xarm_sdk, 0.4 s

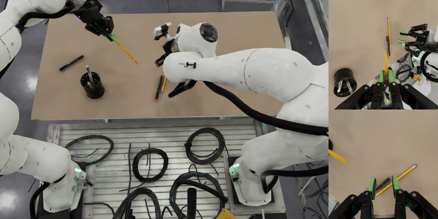R 423 -29 124, 30 42 -86, 63 -76 -15, 31. L 434 159 264, -15 -52 -84, -29 -79 54, 6. Camera -227 -4 1049, 41 -3 -91, -3 -100 1
right.set_servo_cartesian([422.5, -28.9, 123.5, -170.2, -29.2, 34.9])
right.set_gripper_position(329)
left.set_servo_cartesian([434.4, 159.3, 264.4, 147.2, -1.7, -19.2])
left.set_gripper_position(69)

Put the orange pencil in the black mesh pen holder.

right.set_servo_cartesian([427.9, -36.8, 104.5, -170.7, -20.0, 20.4])
right.set_gripper_position(330)
left.set_servo_cartesian([406.9, 204.2, 272.6, 153.9, -2.6, -19.0])
left.set_gripper_position(1)
